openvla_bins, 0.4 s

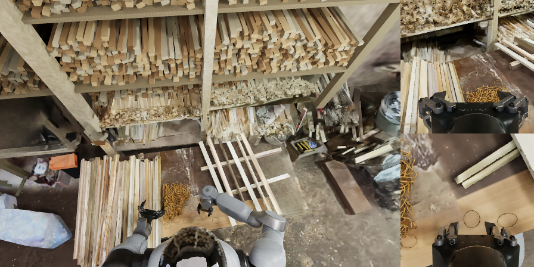R 23 517 1420, -7 65 76, 96 24 -12, 53. L -255 382 1255, 11 -41 91, 98 18 -3, 102. Camera 1527, 1 -49 -87

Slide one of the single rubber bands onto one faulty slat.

128 131 130 128 126 126 129 128 128 128 128 128 128 255
